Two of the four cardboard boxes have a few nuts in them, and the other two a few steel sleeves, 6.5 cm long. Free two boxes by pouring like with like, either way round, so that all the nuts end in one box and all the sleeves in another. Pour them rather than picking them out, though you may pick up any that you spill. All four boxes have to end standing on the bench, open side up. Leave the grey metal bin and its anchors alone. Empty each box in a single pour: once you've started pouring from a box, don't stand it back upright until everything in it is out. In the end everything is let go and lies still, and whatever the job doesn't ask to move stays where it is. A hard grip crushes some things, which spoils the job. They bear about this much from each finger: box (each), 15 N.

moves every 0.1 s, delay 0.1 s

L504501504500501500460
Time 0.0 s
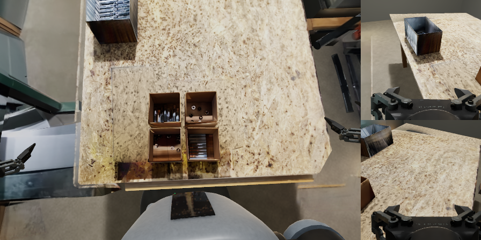C577 R615652292463558572589500545103e620624153 L390653274525557579596498471104e407624133

L509501508500502500460
L522502518499505501460e482480508
L531504526499507501465e474473513
L544508531498512502476
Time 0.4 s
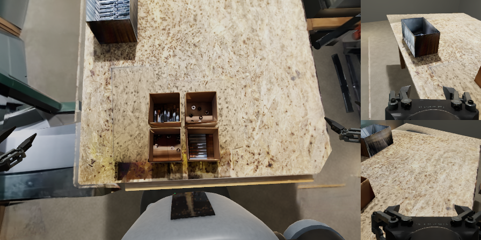C577 R615652292463558572589500545103e620624153 L397654281528557577594499466053e401620138

L549508534498514502487
L554506534498517503500e457477544
L553507531498519503500e457472551
L551509527497520504500
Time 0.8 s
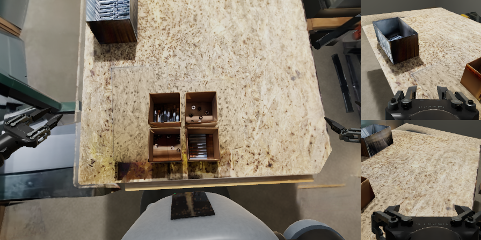C577 R615652292463558572589500545103e620624153 L418657294543560567584501445041e385612154

L547509526497520504500
L547508524497521504500
L546508522497521504500
L545508520497521504500
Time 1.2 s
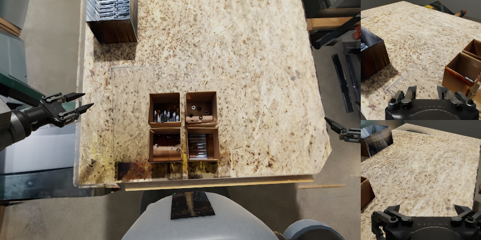C577 R615652292463558572589500545103e620624153 L438660304557566549563503422041e373605180

L545509519497522504500
L546509517497522504500
L545510516497521504500
L547510514497521504500
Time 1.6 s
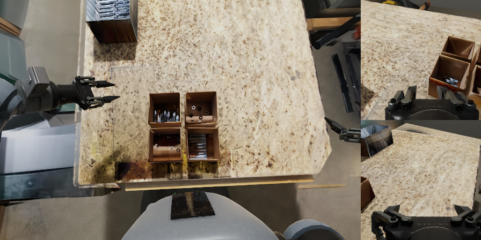C577 R615652292463558572589500545103e620624153 L458663310566571526535502406041e370600210

L548511513497521504500
L551511512498519503500
L553512511498517503500
L556515508498510502500
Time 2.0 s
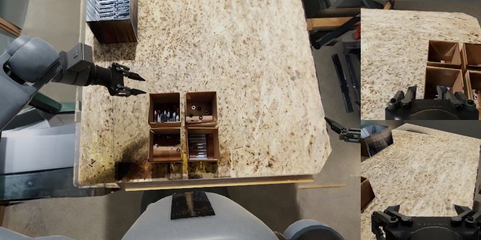C577 R615652292463558572589500545103e620624153 L480667315567574504507500400041e377597237

L559516507499503501500
L559518502
L561519500
L552520497
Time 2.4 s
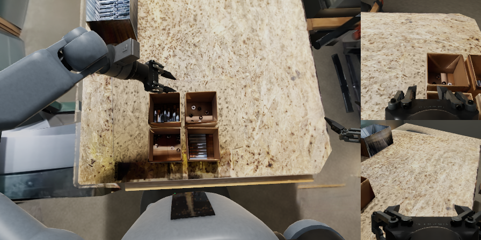C577 R615652292463558572589500545103e620624153 L504674317566575503505499400041e387598255

L542519497e525502527
L525514500e517496518
L514510501
L505505503
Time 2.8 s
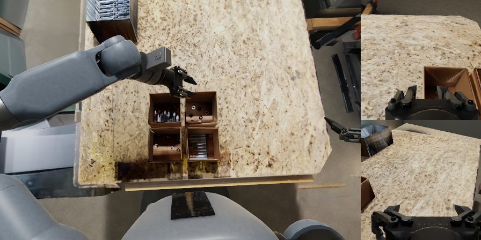C577 R615652292463558572589500545103e620624153 L516680317566575502504499400041e395599264

L502502501
hold
hold
L501504501
L502508501
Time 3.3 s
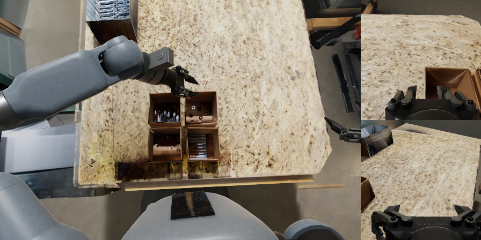C577 R615652292463558572589500545103e620624153 L517680317566575502504499400041e396600266

L506516501
L509523502e510503509
L513530501e514505512
L514533502
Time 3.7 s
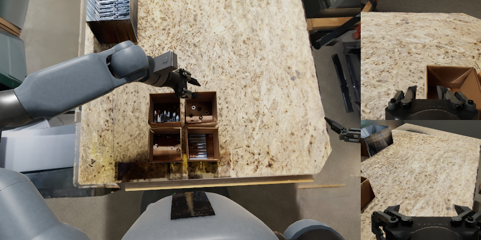C577 R615652292463558572589500545103e620624153 L521689318566575502504499400041e399602268

L514529501
L511524500
L508516501
L505511501e508498506
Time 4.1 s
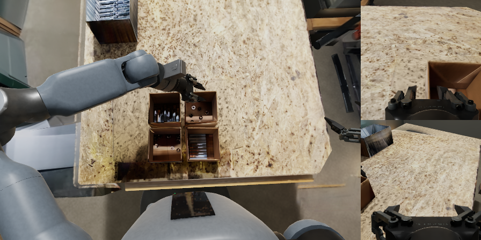C577 R615652292463558572589500545103e620624153 L526698318566575502504499400041e404606272

L503506501e506494505
L501504502
L501501502
hold
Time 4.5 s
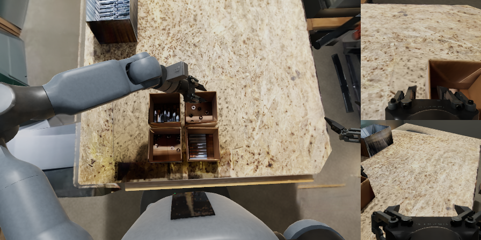C577 R615652292463558572589500545103e620624153 L527700318566575502504499400041e406606274

hold
hold
L500500500501500500465
L500500500501500500465
L500500498500500500475
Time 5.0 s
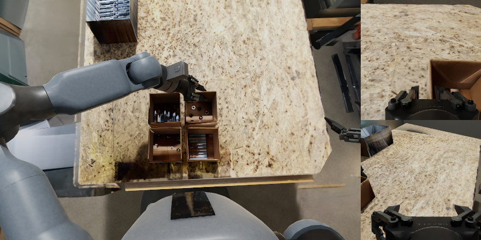C577 R615652292463558572589500545103e620624153 L527700318566575503504500400012e406606274

L500500498500500500493
hold
hold
hold
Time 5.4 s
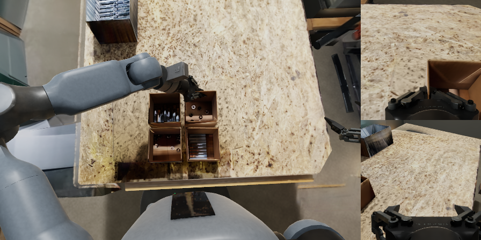C577 R615652292463558572589500545103e620624153 L527700318566575503504500400003e406605274

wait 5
L500494500
L500489500
L501473502
L503461503
L506447507
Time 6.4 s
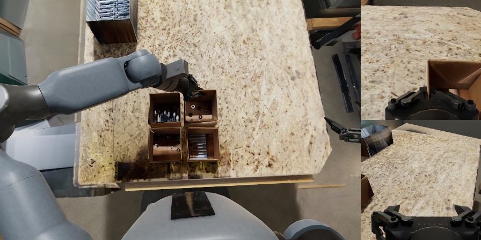C577 R615652292463558572589500545103e620624153 L527692318566575502505499400003e405600273

L507440507
L505442503506505500500e501460496
L503449496511510501500e500458493
L500463488514515501500
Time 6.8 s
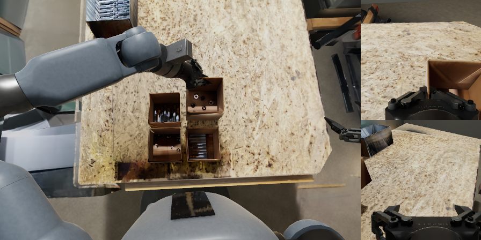C577 R615652292463558572589500545103e620624153 L528670319565576503498506400003e404589271

L500471485516517500500
L497478483516516500500
L498478481516517499500
L495480479516517498500
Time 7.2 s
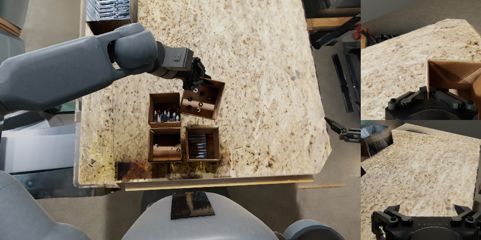C577 R615652292463558572589500545103e620624153 L527660313566575506475529408003e400581266

L494482478516517497500
L493485476516517496500
L492487476515517496500
L490489476515516496500
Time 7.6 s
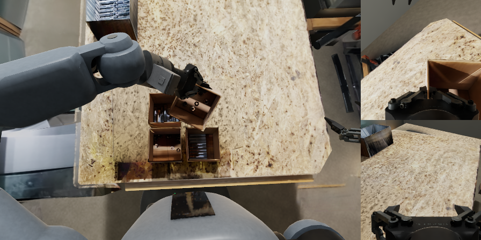C577 R615652292463558572589500545103e620624153 L524654305571570506456551426003e393579258

L490490476517516497500
L490493475518515498500
L490494474518515499500
L490496474518514500500
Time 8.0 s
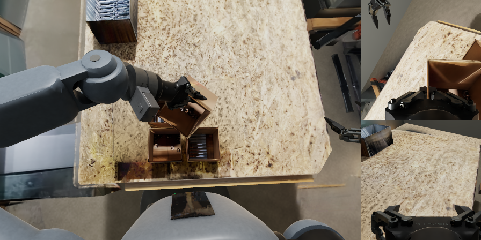C577 R615652292463558572589500545103e620624153 L519651297574567508444568453003e385580248

L491497476519512501500
L493499477520511503500
L494501477520511503500
L495503478520511503500
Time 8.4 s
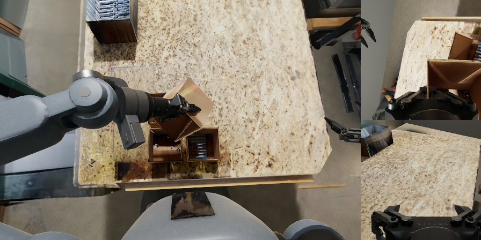C577 R615652292463558572589500545103e620624153 L515651290573566517436575484003e379583239

L494506480520510502500
L496506483517509501500
L497507485514508500500
L499505490509506499500
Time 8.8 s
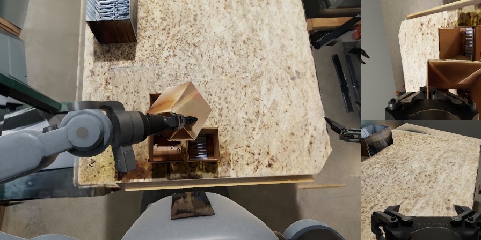C577 R615652292463558572589500545103e620624153 L513653285574562525434574513003e375586232

L500504492504504499500
L500502497
hold
hold
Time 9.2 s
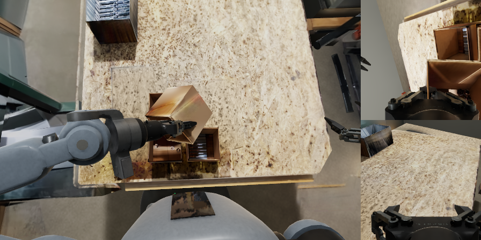C577 R615652292463558572589500545103e620624153 L513654283575561525435574517003e374588229

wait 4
L500501498502501499500
L500502496503502499500
L500504490506504499500
L500505486509507498500
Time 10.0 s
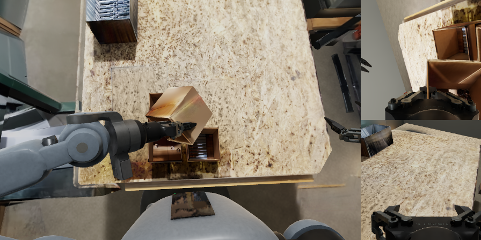C577 R615652292463558572589500545103e620624153 L513655282577559526436573524003e373590226

L499507480510510496500
L498509478512511495500
L495508478511512493500
L494505477509514492500
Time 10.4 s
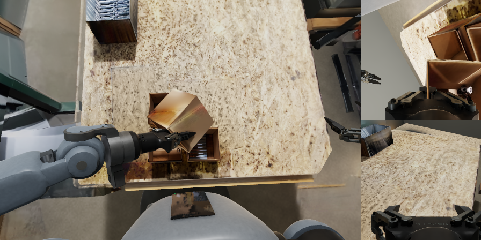C577 R615652292463558572589500545103e620624153 L513657273585548522448571547003e370596217

L489503484509513491500
L486501487508512490500
L483503489507511489500
L481504491508510488500
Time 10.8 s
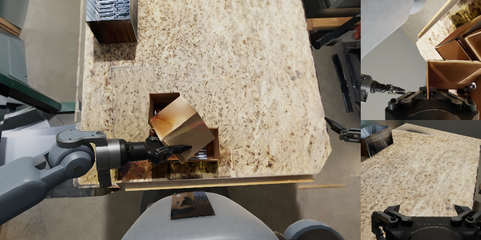C577 R615652292463558572589500545103e620624153 L509656265594532508470569566003e369600208

L480507493508508486500
L479509494508506485500
L479513494508504485500
L479514494508503485500
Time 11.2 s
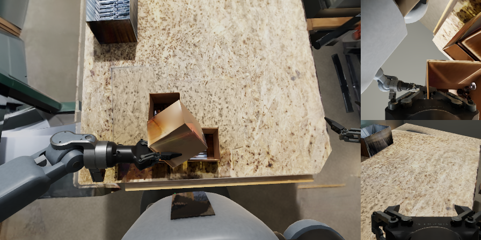C577 R615652292463558572589500545103e620624153 L502657260600510501493564577003e369602209

L479514494507503484500
L478513495508503484500
L479511495508502484500
L480509495507500484500
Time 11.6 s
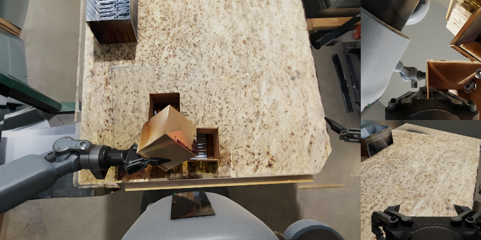C577 R615652292463558572589500545103e620624153 L494659257599485496512553584003e371606219

L484507496506500487500
L487505497506500489500e508513523
L492502500504499492500e506508518
L495504499502500496500
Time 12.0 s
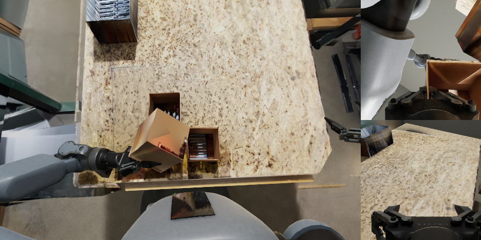C577 R615652292463558572589500545103e620624153 L489660255595468494520543588003e373611227

L498502500
L500501502
L500501502
hold
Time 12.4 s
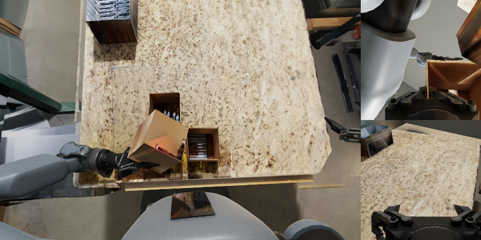C577 R615652292463558572589500545103e620624153 L488660254594467493521542588003e373612229

hold
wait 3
L503500501499500503500
L505501502498500506500
L511498505494501512500
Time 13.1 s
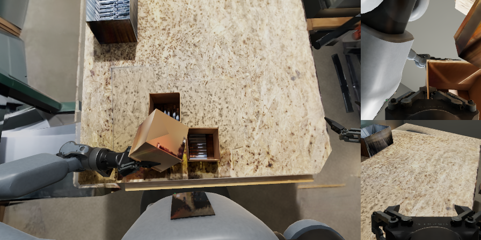C577 R615652292463558572589500545103e620624153 L489662255596471494519544588003e373610227

L516498507491501517500
L522490509490502522500
L525485510487504525500
L529479511487504526500
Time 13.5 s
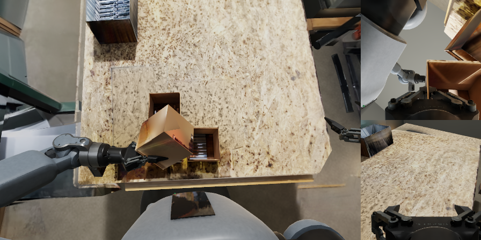C577 R615652292463558572589500545103e620624153 L496662260600503494503563577003e371601220

L530479510488503526500
L531484509488498526500
L531492510489493526500
L529492511488489524500
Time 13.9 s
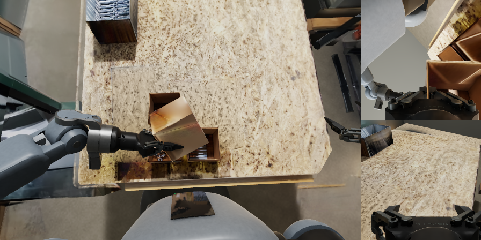C577 R615652292463558572589500545103e620624153 L507658268592539496472574561003e372591222

L526491514488487523500
L521490514487486522500
L517489514486485521500
L516491517485482519500
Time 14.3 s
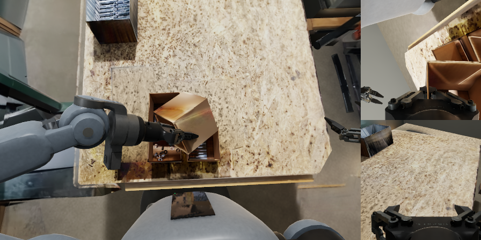C577 R615652292463558572589500545103e620624153 L516655274575566503438571533003e382575237

L516493520484481518500
L515496525484480516500
L516496531484479513500
L516499534483477511500
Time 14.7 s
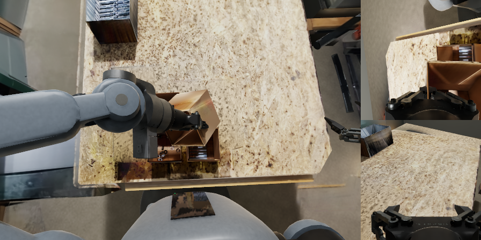C577 R615652292463558572589500545103e620624153 L522654282558582502419558494003e400556251

L516500537483476509500
L515502538483476507500
L513503538482475505500
L511506538482474503500
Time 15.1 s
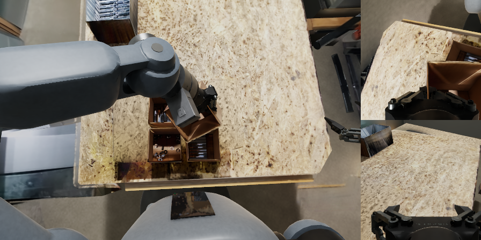C577 R615652292463558572589500545103e620624153 L528655294548588497423541452003e416552261

L509508538483474501500
L506511535483474499500
L503513534483473498500
L499516531483473496500
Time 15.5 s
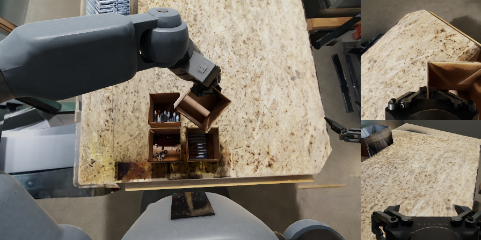C577 R615652292463558572589500545103e620624153 L531659307551586493448524418003e420559269

L498518529484473495500
L494521526485472493500
L493522524486472492500e477536505
L492534517488476492500
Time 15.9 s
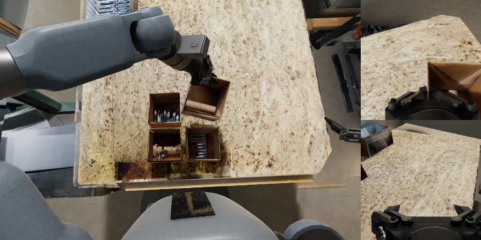C577 R615652292463558572589500545103e620624153 L530667318561579498487507401003e416570273

L493544511490481493500
L493556499494490497500
L494561493498497499500
L497550493e500532507
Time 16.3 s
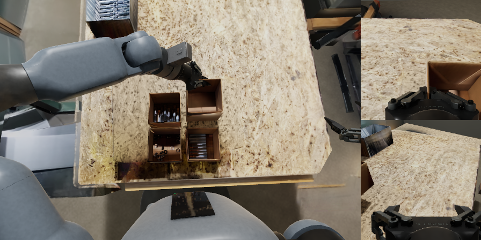C577 R615652292463558572589500545103e620624153 L528687320566575503505500400003e411584275

L497538496e501526505
L500521500
L500514501
L500508501
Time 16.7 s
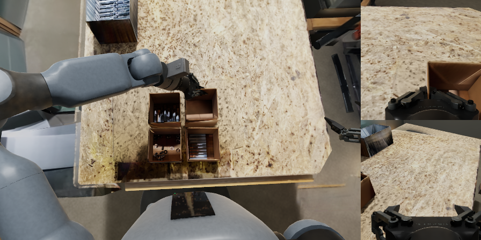C577 R615652292463558572589500545103e620624153 L528698319566575503505499400003e412592277

L499506501
L500502500
L500501500
hold
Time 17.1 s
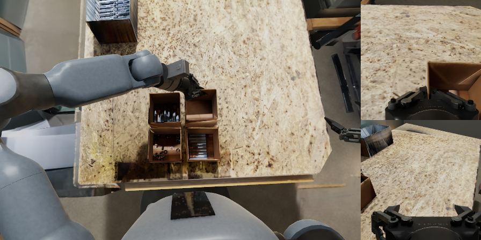C577 R615652292463558572589500545103e620624153 L527699320566575503505499400003e412593277

hold
L500500500500501500537
L500500500500501500537
L500500500500500500528
L499500500500500500510
